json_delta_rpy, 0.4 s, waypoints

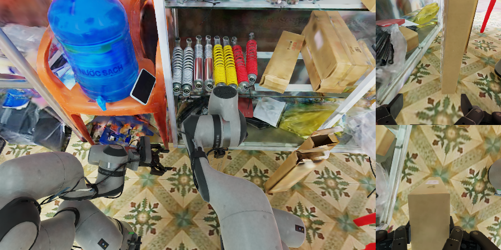R 290 -154 343, -3 -1 -100, -98 -21 3, 53. L 302 41 224, 15 -85 -50, -98 -18 2, 89. Camera -119 -43 1143, 56 0 -83, -1 -100 -1

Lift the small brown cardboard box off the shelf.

{"right": {"position": {"x": 36.2, "y": 116.1, "z": 23.3}, "rotation": {"roll": 0.8, "pitch": -1.8, "yaw": -4.4}, "grip": 0.15}, "left": {"position": {"x": -0.8, "y": -7.4, "z": -52.4}, "rotation": {"roll": -4.4, "pitch": -2.5, "yaw": -3.5}}}
